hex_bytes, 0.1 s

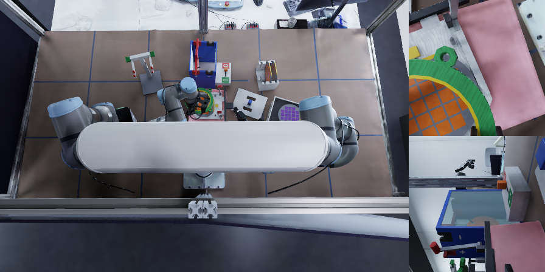R 181 1495 493, -56 0 83, 0 100 0, 36. L -74 1421 465, 4 99 -9, -40 -7 -91, 22. Camera 1607, -1 98 21, 100 1 0

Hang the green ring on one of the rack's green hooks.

80080080080080080098776C85F7167B08B57E4FFF
